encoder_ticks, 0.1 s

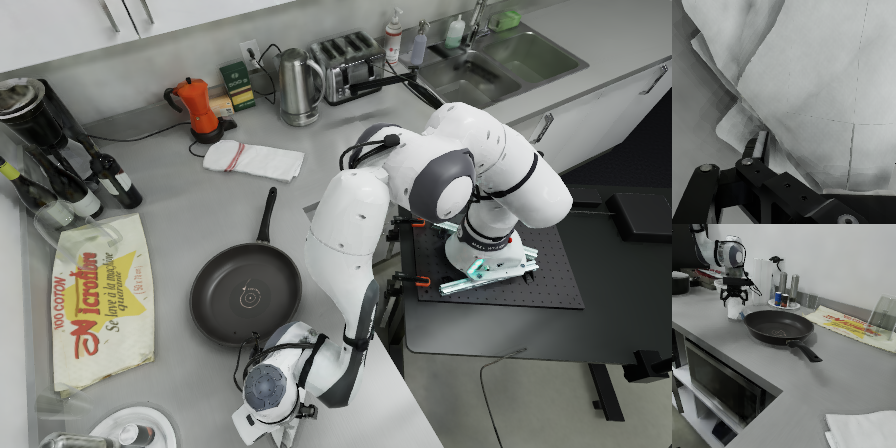R joints 21 50 21 -101 -30 145 -25, 479 431 255, 0 0 -100, -100 9 0, 85. Camera 359 527 1218, 3 -56 -83, -100 -5 0
2289,2615,2289,903,1703,3700,1769,85

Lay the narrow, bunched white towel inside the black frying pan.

2289,2623,2287,906,1701,3707,1770,84
